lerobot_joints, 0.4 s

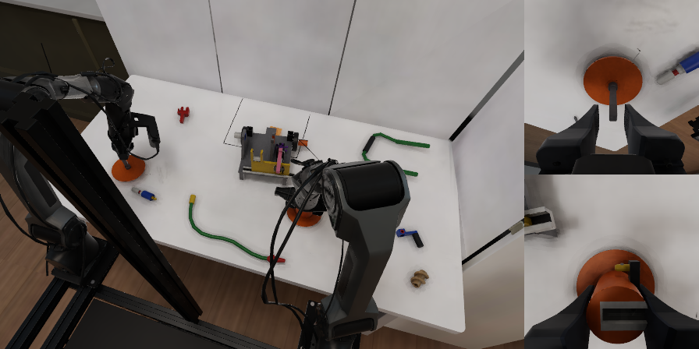R joints 28 103 -42 -26 20 54, 289 -185 30, 27 -1 -96, -5 -100 -1, 48. L joints 0 102 -60 15 59 46, 285 354 82, -15 20 -97, -82 -58 0, 29. Camera -159 -195 799, 55 16 -82, 29 -96 0
{"right_j1.pos": 28.3, "right_j2.pos": 103.1, "right_j3.pos": -41.7, "right_j4.pos": -26.0, "right_j5.pos": 19.6, "right_j6.pos": 54.4, "right_grip.pos": 48, "left_j1.pos": 0.5, "left_j2.pos": 102.3, "left_j3.pos": -59.9, "left_j4.pos": 15.0, "left_j5.pos": 59.1, "left_j6.pos": 46.4, "left_grip.pos": 29}

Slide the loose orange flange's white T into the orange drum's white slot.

{"right_j1.pos": 28.7, "right_j2.pos": 104.2, "right_j3.pos": -41.2, "right_j4.pos": -26.5, "right_j5.pos": 18.8, "right_j6.pos": 54.6, "right_grip.pos": 4, "left_j1.pos": 0.5, "left_j2.pos": 102.3, "left_j3.pos": -59.7, "left_j4.pos": 15.0, "left_j5.pos": 59.1, "left_j6.pos": 46.3, "left_grip.pos": 29}
